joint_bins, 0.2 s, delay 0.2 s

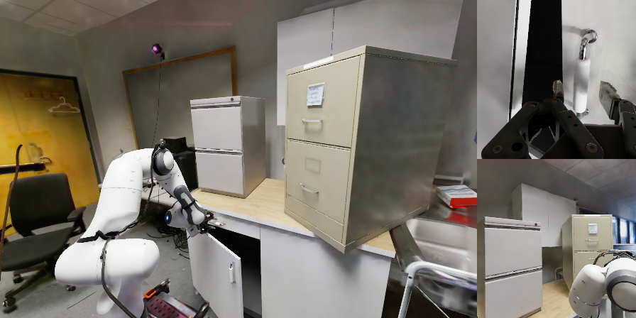R joints 35 36 -12 -118 -132 147 -111, 650 203 -106, 84 -11 -53, 53 -3 84, 45. Camera -168 -551 588, 81 54 -24, 54 -84 -5

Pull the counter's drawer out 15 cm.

128 128 128 128 127 128 129 6
